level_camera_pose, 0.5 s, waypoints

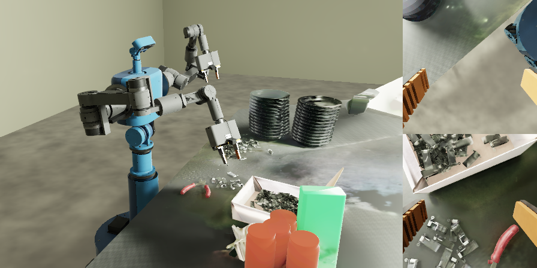R 124 647 1482, 32 87 -38, -78 1 -63, 68. L 63 486 2286, 25 96 -9, -85 17 -49, 68. Camera 810, 0 34 94, 100 0 0
R531662621532587462422501437068 L516621821525596491415517451068

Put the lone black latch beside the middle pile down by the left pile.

R539691663543585470440503420068
